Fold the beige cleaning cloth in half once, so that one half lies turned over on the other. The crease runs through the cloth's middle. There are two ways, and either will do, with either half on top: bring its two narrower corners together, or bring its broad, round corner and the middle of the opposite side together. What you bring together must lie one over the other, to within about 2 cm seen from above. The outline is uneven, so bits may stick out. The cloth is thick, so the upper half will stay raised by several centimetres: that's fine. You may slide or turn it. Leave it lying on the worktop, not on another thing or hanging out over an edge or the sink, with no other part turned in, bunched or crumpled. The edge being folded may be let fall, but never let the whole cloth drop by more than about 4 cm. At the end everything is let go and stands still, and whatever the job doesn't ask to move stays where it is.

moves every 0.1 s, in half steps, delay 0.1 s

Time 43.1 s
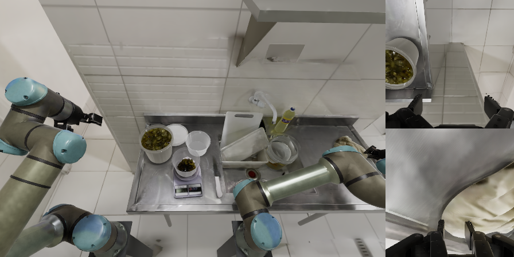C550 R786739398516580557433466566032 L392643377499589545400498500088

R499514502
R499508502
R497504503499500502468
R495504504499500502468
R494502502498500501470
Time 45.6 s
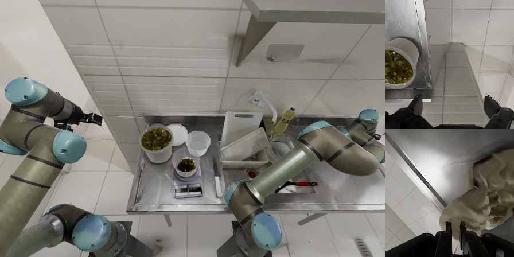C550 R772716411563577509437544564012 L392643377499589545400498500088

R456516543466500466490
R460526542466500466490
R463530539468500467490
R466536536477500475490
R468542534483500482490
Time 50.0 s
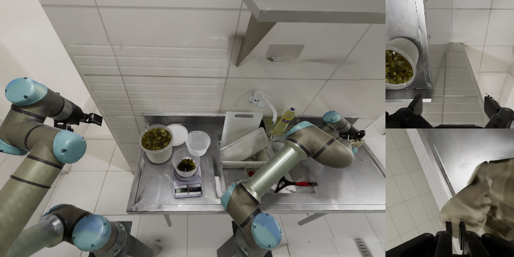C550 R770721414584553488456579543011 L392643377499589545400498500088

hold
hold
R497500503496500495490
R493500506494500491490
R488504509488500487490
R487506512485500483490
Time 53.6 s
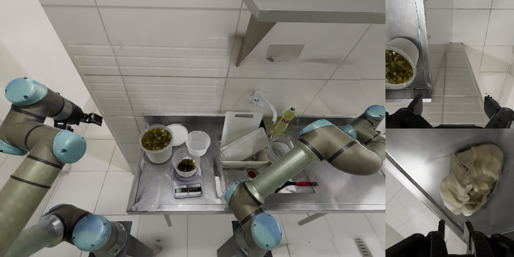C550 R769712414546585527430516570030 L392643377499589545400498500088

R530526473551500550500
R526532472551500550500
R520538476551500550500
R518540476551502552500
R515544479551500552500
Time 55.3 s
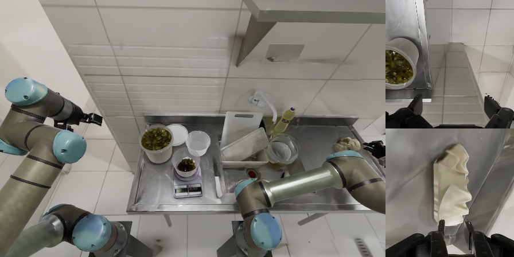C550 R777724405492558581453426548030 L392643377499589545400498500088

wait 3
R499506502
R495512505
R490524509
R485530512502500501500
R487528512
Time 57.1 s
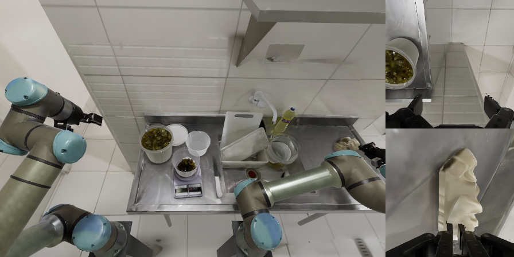C550 R774731408491557582453425547009 L392643377499589545400498500088

R501494502
R501494502
hold
hold
hold
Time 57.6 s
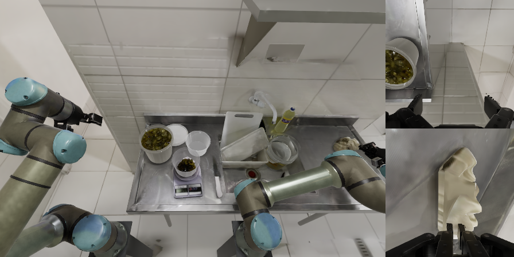C550 R774731408491557582454425547009 L392643377499589545400498500088

hold
R500496500491500490491
R498492501482500480491
R497482503465500464491
R495476505455500456491
R492474508447500450491
R490476509449500450491
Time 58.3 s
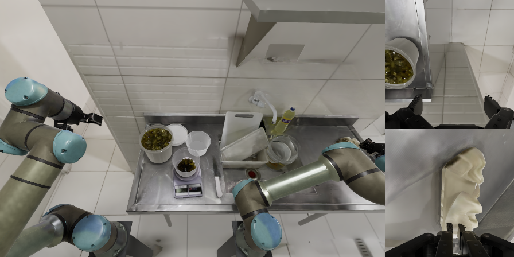C550 R773728409506574567439449561009 L392643377499589545400498500088

R489480511449498448491
R487480514449498448491
R486484516449500448491
R484486517449500450491
R484490517449500450491
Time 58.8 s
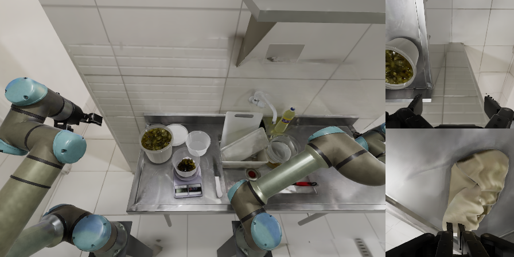C550 R770724412539586534429505571009 L392643377499589545400498500088

R482490517447500450491
R480496518449500448491
R478508518449500450491
R479520520449500450491
R479524520447500450491
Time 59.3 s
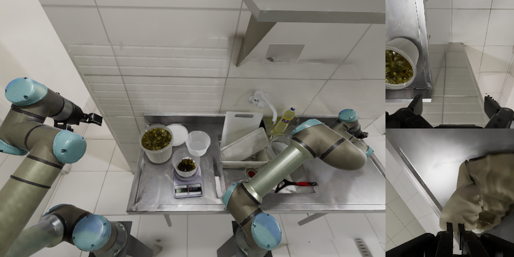C550 R766722417575566499445563555009 L392643377499589545400498500088

R482524517456500460491
R483524513465500470491
R491520506484500486491
R496516501492500494491
R499514498
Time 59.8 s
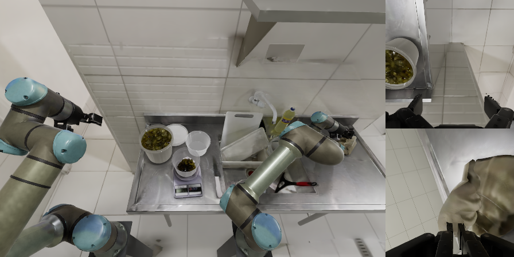C550 R763724420588546486462584539009 L392643377499589545400498500088

R501512498
R501510498
R501508498
R501504498
hold
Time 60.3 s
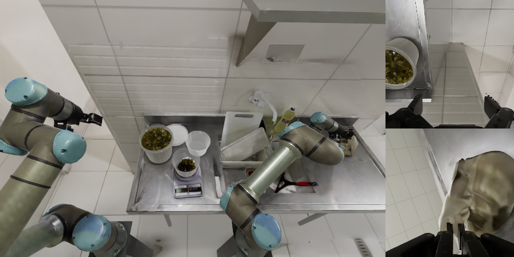C550 R763725420587547486462584538009 L392643377499589545400498500088

hold
hold
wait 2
R495510504
R491518506
R488520509502502501514
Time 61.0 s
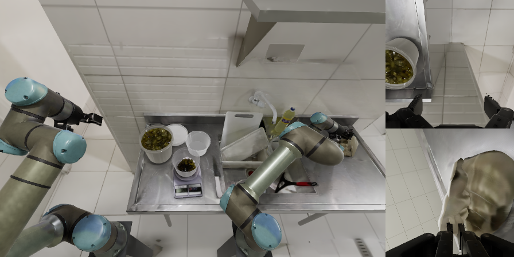C550 R763727420587547485462584538009 L392643377499589545400498500088

R486516510503500503508
R478510512505500505508
R471506514506500507500
R458480520516500514500
R452466521525500522500
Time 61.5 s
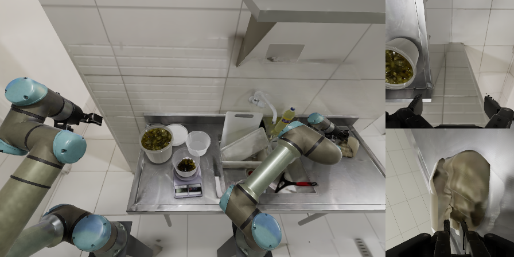C550 R757730422585552487458580542016 L392643377499589545400498500088

R464442514533500530507
R485430506534500532507
R511426493531500529507
R524432487527500524500
R531448485519500516500
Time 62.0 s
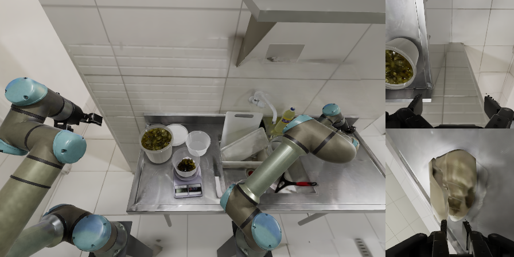C550 R754719423571570500442559557024 L392643377499589545400498500088

R528456488513500511500
R515474496507500504500
R506482498
R501490502
R498492501
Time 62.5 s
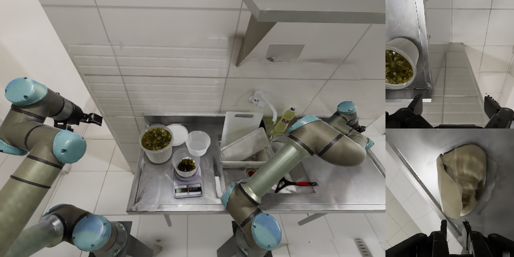C550 R758713421566575505439550561024 L392643377499589545400498500088

R499492502
R499492502
R501492502
R501494502
hold
hold
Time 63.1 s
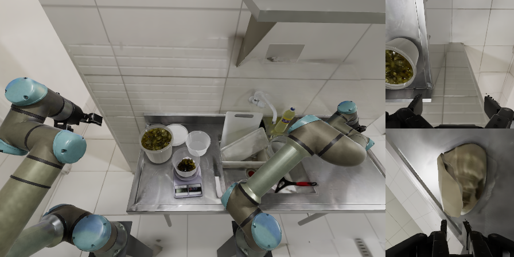C550 R758712421567574506439550562024 L392643377499589545400498500088

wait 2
R509500495498500499500
R518500491495500495500
R538504479490500492500
R548514472489500491500
R550526470492500494500
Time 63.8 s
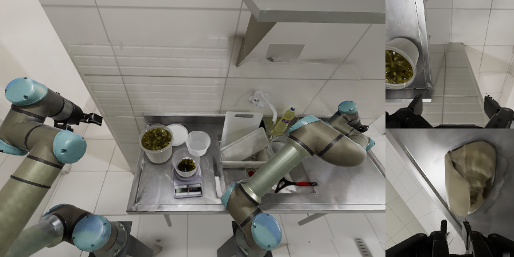C550 R762711419569572503441554560024 L392643377499589545400498500088

R542538470495500495500
R527552476
R518560481
R506558490
R499554496
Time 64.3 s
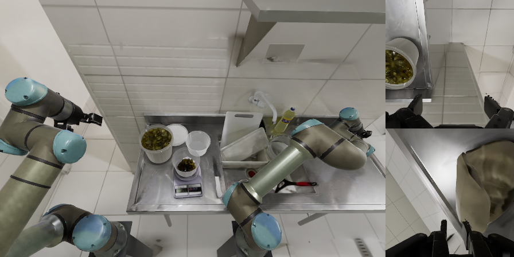C550 R770720414572570501443558558024 L392643377499589545400498500088

R495542504
R495536504
R498524501
R499514498
R499510498
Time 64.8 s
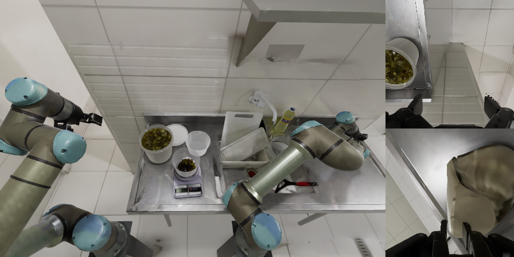C550 R769725415571570501442558558024 L392643377499589545400498500088

R499510498
R500508500
R500504500
hold
hold
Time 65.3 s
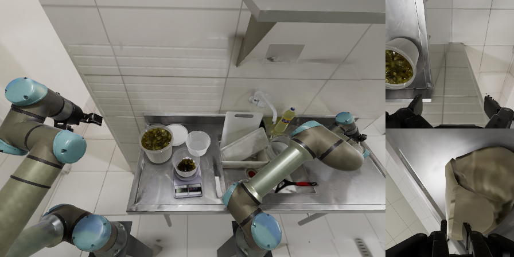C550 R769727415571570501442558558024 L392643377499589545400498500088

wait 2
R499484502501500502500
R495468504
R491440511505498505500
R488418518510498506500
R484412525514500513500
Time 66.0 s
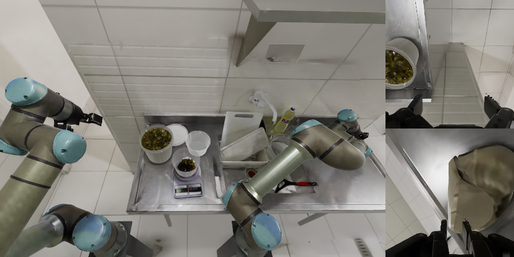C550 R768721416570572502441556558024 L392643377499589545400498500088

R483414528516500514500
R484428525516500514500
R487444520513500511500
R494466510508500506500
R497480505
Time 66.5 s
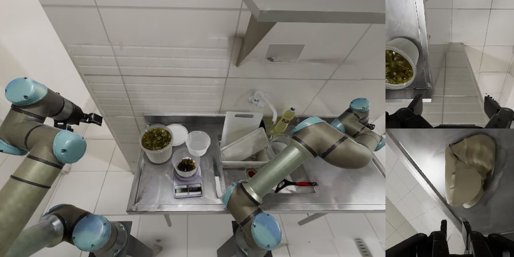C550 R764706422562578511436542564024 L392643377499589545400498500088

R500492500
R500494500
R500494500
R500494500
R500496500
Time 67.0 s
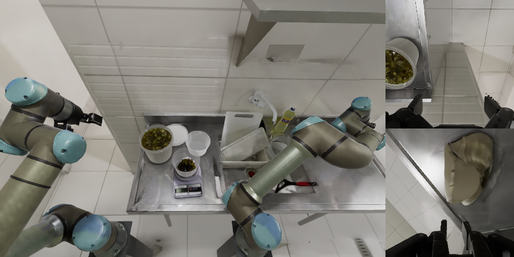C550 R764705422562578511435542564024 L392643377499589545400498500088

hold
hold
hold
hold
hold
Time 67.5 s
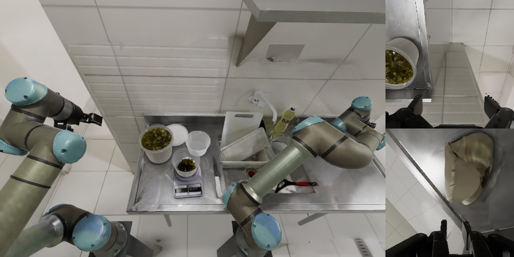C550 R764705422562578511435542564024 L392643377499589545400498500088

hold
hold
hold
hold
hold
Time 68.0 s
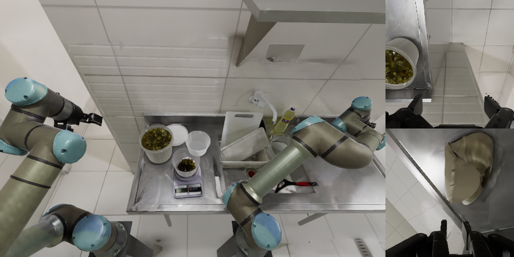C550 R764705422562578511435542564024 L392643377499589545400498500088

hold
hold
hold
hold
hold
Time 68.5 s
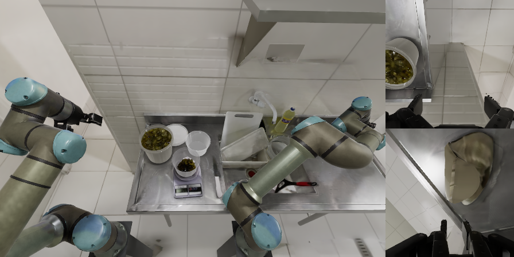C550 R764705422562578511435542564024 L392643377499589545400498500088

done
